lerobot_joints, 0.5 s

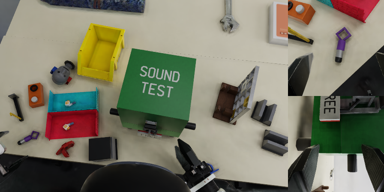R joints 24 -37 11 -32 -66 -16 -11, 205 -85 83, 80 60 -7, 9 0 100, 52. L joints 22 54 38 20 -16 -15 -66, 167 370 50, 65 -33 -68, -64 -72 -26, 82. Camera 81 -3 683, 40 4 -92, 11 -99 0
{"right_j1.pos": 24.0, "right_j2.pos": -36.6, "right_j3.pos": 10.9, "right_j4.pos": -31.7, "right_j5.pos": -65.7, "right_j6.pos": -16.0, "right_j7.pos": -10.9, "right_grip.pos": 64, "left_j1.pos": 22.0, "left_j2.pos": 53.6, "left_j3.pos": 38.2, "left_j4.pos": 20.2, "left_j5.pos": -16.0, "left_j6.pos": -15.2, "left_j7.pos": -66.4, "left_grip.pos": 100}

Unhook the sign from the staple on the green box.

{"right_j1.pos": 22.2, "right_j2.pos": -32.4, "right_j3.pos": 16.7, "right_j4.pos": -24.6, "right_j5.pos": -77.3, "right_j6.pos": -16.4, "right_j7.pos": -21.3, "right_grip.pos": 62, "left_j1.pos": 22.0, "left_j2.pos": 53.6, "left_j3.pos": 38.2, "left_j4.pos": 20.2, "left_j5.pos": -16.0, "left_j6.pos": -15.2, "left_j7.pos": -66.4, "left_grip.pos": 100}
